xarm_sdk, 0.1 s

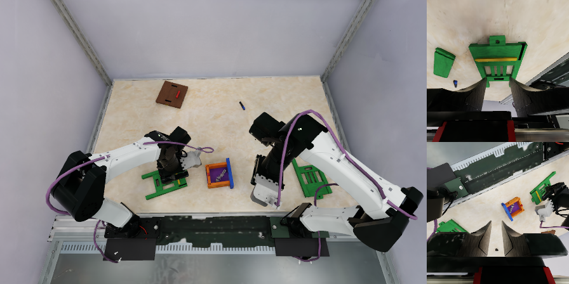R 110 -137 221, -32 34 -88, 38 90 21, 23. L 192 190 45, 1 -1 -100, -95 -32 -1, 55. Camera -108 -19 862, 48 3 -88, 0 -100 -3
right.set_servo_cartesian([110.2, -136.9, 220.8, 166.6, -24.9, 162.9])
right.set_gripper_position(227)
left.set_servo_cartesian([192.3, 190.1, 44.9, -179.5, -0.5, -71.5])
left.set_gripper_position(538)

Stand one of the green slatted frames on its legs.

right.set_servo_cartesian([110.2, -136.8, 220.7, 166.6, -24.9, 162.9])
right.set_gripper_position(230)
left.set_servo_cartesian([192.4, 189.7, 40.2, -179.9, 0.0, -71.5])
left.set_gripper_position(539)
